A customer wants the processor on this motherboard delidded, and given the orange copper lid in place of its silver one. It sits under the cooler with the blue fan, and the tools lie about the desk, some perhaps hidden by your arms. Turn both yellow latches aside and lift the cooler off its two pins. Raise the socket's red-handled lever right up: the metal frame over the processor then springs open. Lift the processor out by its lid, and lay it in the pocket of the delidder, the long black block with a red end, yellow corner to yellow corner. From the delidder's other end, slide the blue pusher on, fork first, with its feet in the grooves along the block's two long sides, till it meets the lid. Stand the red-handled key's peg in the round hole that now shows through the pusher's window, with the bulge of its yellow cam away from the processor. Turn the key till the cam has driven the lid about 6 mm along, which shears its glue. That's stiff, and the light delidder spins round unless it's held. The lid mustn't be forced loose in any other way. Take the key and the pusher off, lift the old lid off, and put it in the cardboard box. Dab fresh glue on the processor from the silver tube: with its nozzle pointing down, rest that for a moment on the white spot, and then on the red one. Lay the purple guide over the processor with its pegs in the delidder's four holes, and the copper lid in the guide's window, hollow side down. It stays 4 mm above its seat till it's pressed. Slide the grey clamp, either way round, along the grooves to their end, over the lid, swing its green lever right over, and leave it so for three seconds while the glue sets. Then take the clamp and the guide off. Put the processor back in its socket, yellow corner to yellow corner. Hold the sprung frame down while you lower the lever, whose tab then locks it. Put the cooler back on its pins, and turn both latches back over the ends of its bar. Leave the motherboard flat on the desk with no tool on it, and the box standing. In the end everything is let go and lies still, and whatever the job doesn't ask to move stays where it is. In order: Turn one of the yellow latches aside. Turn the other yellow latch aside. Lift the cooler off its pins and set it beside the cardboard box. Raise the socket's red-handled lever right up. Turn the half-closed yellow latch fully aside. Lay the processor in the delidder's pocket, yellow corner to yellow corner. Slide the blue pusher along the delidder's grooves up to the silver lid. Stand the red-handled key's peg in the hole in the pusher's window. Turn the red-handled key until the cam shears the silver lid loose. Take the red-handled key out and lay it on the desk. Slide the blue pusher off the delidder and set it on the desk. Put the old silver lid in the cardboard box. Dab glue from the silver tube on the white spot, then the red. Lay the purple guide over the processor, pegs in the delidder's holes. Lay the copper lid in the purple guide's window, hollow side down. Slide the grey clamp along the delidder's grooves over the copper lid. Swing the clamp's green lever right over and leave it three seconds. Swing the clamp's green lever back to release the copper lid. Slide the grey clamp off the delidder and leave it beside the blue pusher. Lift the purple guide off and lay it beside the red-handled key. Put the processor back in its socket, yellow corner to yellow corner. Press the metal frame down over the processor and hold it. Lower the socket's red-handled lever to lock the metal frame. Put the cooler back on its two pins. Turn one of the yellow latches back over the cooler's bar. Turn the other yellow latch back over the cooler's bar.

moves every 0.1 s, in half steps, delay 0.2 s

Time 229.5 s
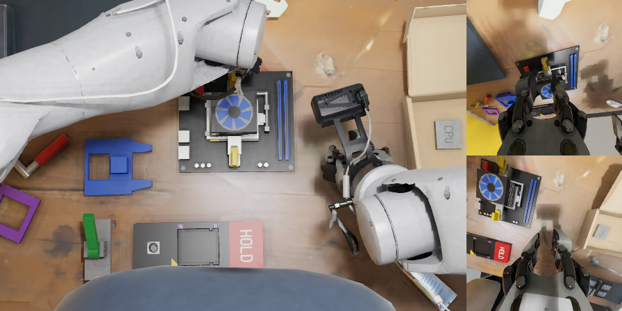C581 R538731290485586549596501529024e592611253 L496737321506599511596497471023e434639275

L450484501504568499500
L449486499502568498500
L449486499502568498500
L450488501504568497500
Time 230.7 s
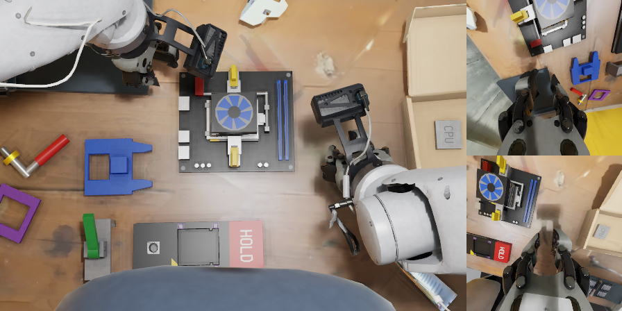C581 R538731290485586549596501529024e592611253 L468731318516598491465497406023e416625274

L465496499502558500500
L474496500502544500500
L490498499500520498500
Le516486502
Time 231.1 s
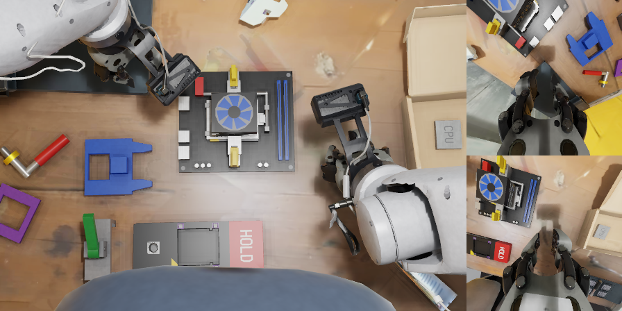C581 R538731290485586549596501529024e592611253 L461731317514598485428499430023e417623274

Le516486502
L498496502
L500496502
L504496501
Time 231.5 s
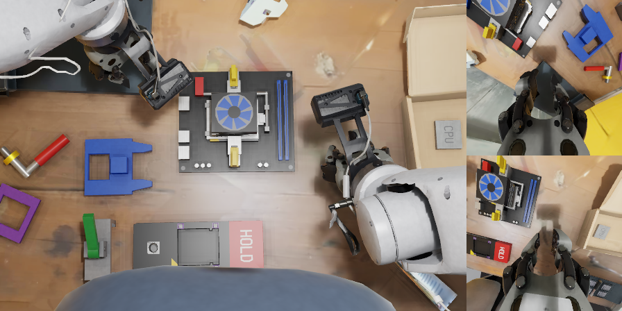C581 R538731290485586549596501529024e592611253 L460731317513598484425499434023e419621274

L504498501
hold
hold
hold
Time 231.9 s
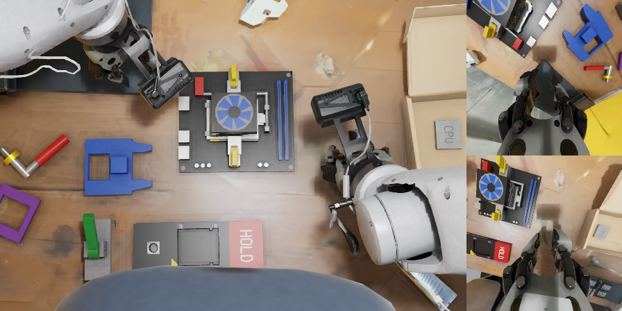C581 R538731290485586549596501529024e592611253 L460731317513598485425500434023e419621274

hold
hold
hold
hold
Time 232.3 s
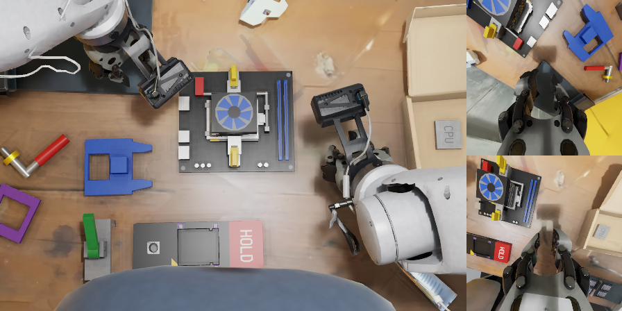C581 R538731290485586549596501529024e592611253 L460731317513598484425500434023e419621274

hold
hold
hold
hold
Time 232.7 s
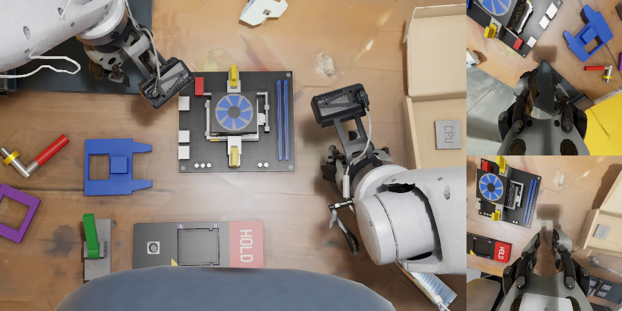C581 R538731290485586549596501529024e592611253 L460731317513598484425500434023e419621274

done
